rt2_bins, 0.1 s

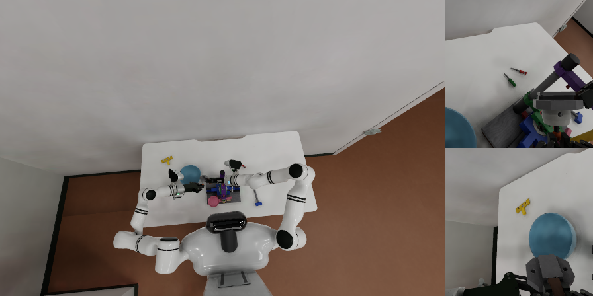R 313 73 258, 18 73 -66, 6 -68 -73, 14. L 297 127 216, 16 -73 -67, -64 -59 49, 9. Camera 74 11 1396, 36 -2 -93, -10 -100 -1

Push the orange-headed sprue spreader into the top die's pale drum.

0 128 128 128 128 128 128 255 129 127 129 128 128 128 255
